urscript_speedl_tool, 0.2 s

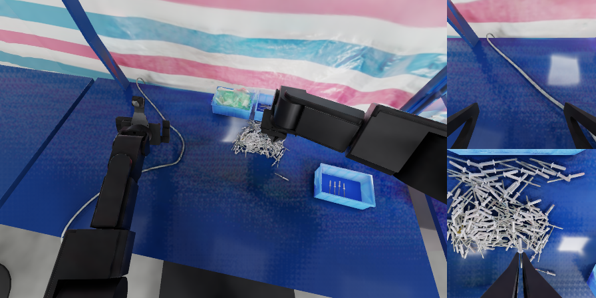R 160 520 340, 0 100 0, 97 0 -26, 4. L -233 507 393, -6 52 85, 99 13 -1, 99. Base. Camera 584, 1 86 50, 100 -1 0

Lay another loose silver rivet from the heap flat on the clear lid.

speedl(in_tool([0.009, 0.030, -0.001, -0.02, 0.02, 0.00]), a=5) # right
rq_move(255) # right
speedl(in_tool([0.000, 0.000, 0.000, 0.00, 0.00, 0.00]), a=5) # left
rq_move(2) # left
set_base([0.000, 0.000, 0.00])
